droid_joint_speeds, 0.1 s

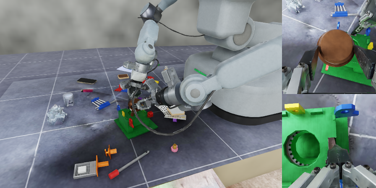R joints -21 69 -57 77 100 -25 51, 455 -14 77, 31 8 -95, 22 -97 -1, 0. L joints 41 -36 31 -81 -38 -6 28, 455 133 187, 40 -75 -53, -88 -47 -1, 54. Camera 642 747 584, -28 -83 -48, -95 31 0

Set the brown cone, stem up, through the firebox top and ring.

[0.00, 0.06, 0.00, -0.01, 0.01, 0.01, 0.05, 1.00, 0.00, 0.00, 0.00, 0.00, 0.00, 0.00, 0.00, 0.87]
